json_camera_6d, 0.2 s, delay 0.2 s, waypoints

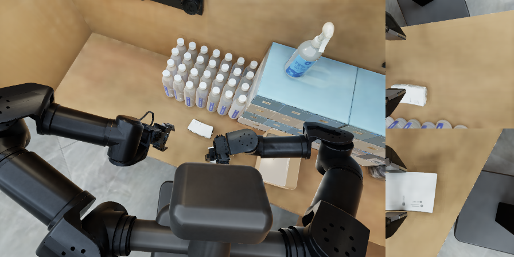R 110 138 919, 0 29 96, -99 11 -3, 60. L -103 41 820, 23 15 96, 38 -92 5, 72. Camera 962, 0 -28 -96
{"right": {"position": [0.110, 0.138, 0.919], "rotation": [0.112, 0.951, -0.287, -0.994, 0.108, -0.031], "gripper": 0.060}, "left": {"position": [-0.103, 0.041, 0.820], "rotation": [-0.896, -0.350, 0.274, 0.378, -0.924, 0.054], "gripper": 0.072}}

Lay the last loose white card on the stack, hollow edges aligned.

{"right": {"position": [0.082, 0.067, 0.874], "rotation": [-0.316, 0.907, -0.280, -0.949, -0.307, 0.076], "gripper": 0.054}, "left": {"position": [-0.103, 0.041, 0.820], "rotation": [-0.896, -0.351, 0.274, 0.378, -0.924, 0.054], "gripper": 0.073}}
